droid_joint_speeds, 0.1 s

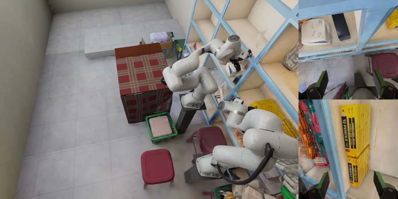R joints 78 -18 -8 -160 -85 121 45, 304 14 119, 87 -3 -49, 49 1 87, 88. L joints 9 -87 7 -165 3 106 13, 246 369 291, 48 4 -88, 0 -100 -4, 88. Camera -555 -489 1264, 5 53 -85, 100 -9 0

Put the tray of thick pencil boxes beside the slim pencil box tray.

[0.05, -0.03, 0.07, -0.03, 0.11, -0.11, 0.04, 0.00, 0.00, 0.00, 0.00, 0.00, 0.00, 0.00, 0.00, 0.00]
